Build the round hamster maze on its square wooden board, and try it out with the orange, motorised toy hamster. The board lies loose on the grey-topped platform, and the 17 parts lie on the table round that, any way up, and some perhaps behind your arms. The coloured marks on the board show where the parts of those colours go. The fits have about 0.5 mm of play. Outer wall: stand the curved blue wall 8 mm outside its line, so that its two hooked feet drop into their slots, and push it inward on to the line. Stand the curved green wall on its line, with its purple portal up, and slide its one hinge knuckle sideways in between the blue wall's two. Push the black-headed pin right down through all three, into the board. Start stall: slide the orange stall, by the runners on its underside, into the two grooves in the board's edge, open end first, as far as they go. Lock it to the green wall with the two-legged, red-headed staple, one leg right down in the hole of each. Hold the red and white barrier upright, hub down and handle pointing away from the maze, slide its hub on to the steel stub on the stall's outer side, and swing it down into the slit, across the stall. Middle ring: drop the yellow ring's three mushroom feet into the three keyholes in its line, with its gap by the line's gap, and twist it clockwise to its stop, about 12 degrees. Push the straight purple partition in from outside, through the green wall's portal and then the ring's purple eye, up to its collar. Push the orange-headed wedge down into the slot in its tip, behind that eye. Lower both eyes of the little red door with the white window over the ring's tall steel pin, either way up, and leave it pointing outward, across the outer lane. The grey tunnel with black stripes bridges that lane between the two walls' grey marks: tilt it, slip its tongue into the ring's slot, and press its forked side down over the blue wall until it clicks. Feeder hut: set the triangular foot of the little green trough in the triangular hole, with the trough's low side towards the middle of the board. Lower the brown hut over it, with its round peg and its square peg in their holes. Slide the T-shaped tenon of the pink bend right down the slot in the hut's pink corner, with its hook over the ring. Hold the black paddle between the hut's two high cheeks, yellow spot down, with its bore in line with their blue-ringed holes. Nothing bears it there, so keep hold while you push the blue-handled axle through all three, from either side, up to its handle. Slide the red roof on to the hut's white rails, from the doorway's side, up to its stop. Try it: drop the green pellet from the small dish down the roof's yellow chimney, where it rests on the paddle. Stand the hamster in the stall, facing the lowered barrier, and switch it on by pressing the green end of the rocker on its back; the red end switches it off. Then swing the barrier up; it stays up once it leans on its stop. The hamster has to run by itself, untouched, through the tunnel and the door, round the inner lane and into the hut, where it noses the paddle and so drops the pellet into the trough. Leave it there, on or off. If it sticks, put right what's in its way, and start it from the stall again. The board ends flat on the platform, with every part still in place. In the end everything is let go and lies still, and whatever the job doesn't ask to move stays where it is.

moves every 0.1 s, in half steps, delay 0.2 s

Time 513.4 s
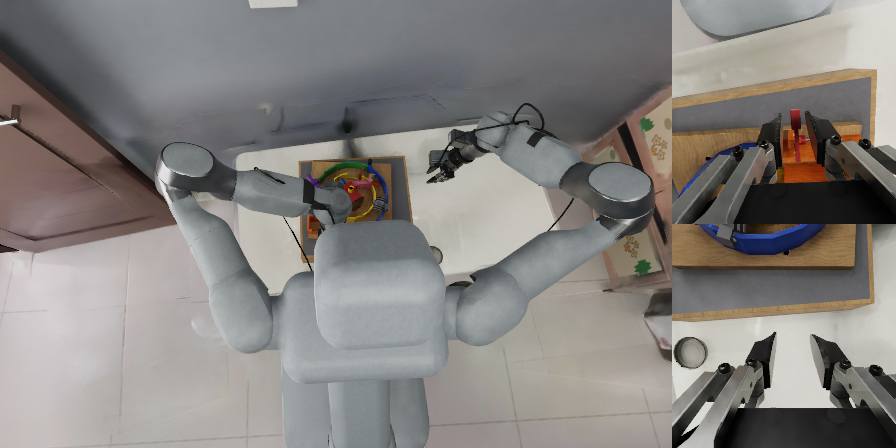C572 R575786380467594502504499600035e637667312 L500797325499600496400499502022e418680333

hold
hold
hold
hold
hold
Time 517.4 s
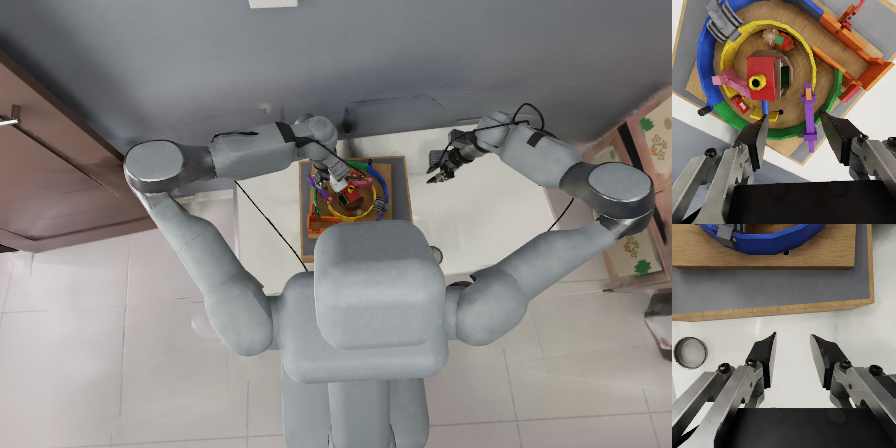C572 R575786380467594502504499600035e637667312 L499770367508599507422511439049e412667327

hold
hold
hold
hold
hold
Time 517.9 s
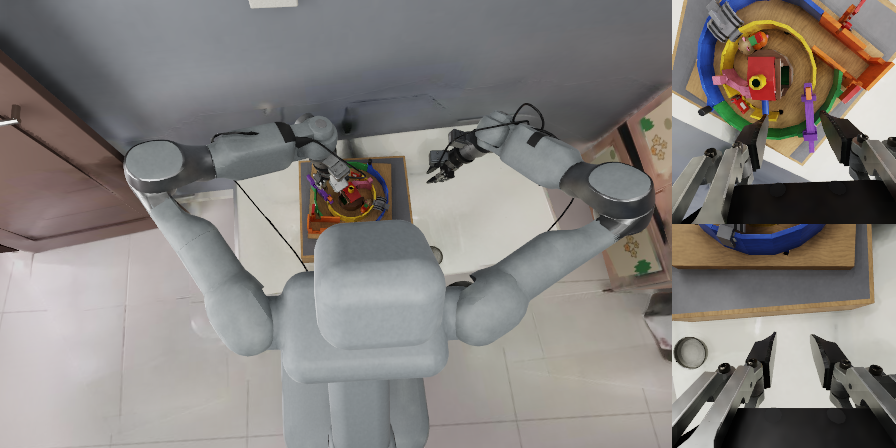C572 R575786380467594502504499600035e637667312 L499770367508599508422511439049e412667327

hold
hold
hold
hold
hold
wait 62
done
